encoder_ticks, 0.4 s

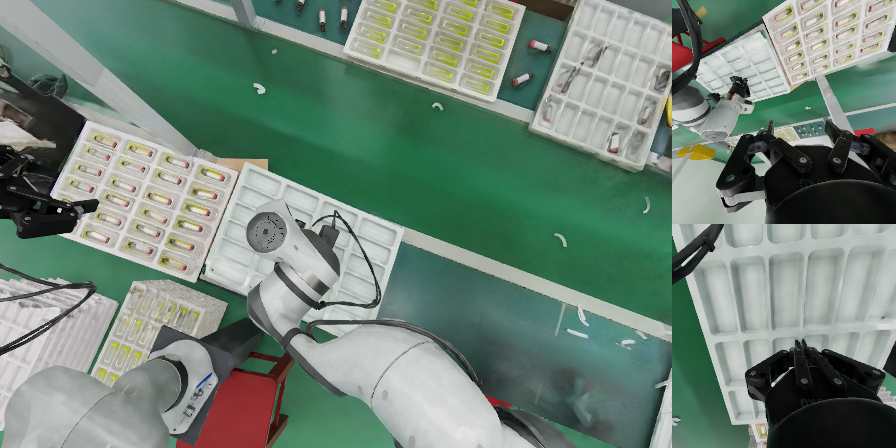R joints 38 43 21 -94 -20 133 -19, 388 206 51, 0 0 -100, -100 5 0, 4. L joints -7 -57 29 -146 7 116 36, 351 487 438, 44 -19 -88, 38 93 -2, 88. Camera 367 76 930, 13 6 -99, 36 -93 -1
2478,2535,2285,977,1823,3561,1831,4,1974,1395,2373,384,2127,3362,2459,88

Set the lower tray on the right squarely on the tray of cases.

2479,2535,2285,978,1822,3561,1828,26,1974,1395,2373,384,2127,3362,2459,88
